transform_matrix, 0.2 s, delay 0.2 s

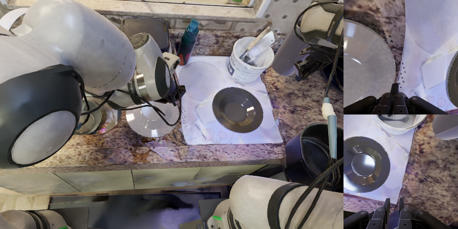R 413 -532 285, 2 -10 -99, 24 -96 10, 19. L 432 -127 84, 1 -40 -92, 7 -92 39, 1. Camera -16 0 844, 46 -13 -88, -7 -99 11
right matrix: 0.969 0.245 0.020 0.413 0.245 -0.964 -0.102 -0.532 -0.006 0.103 -0.995 0.285; gripper: 0.019
left matrix: 0.998 0.068 0.010 0.432 0.066 -0.916 -0.395 -0.127 -0.018 0.395 -0.919 0.084; gripper: 0.001

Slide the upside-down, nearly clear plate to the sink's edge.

right matrix: 0.970 0.244 0.020 0.413 0.245 -0.964 -0.102 -0.532 -0.006 0.104 -0.995 0.285
left matrix: 0.997 0.068 0.028 0.440 0.073 -0.912 -0.405 -0.136 -0.002 0.406 -0.914 0.035; gripper: 0.000
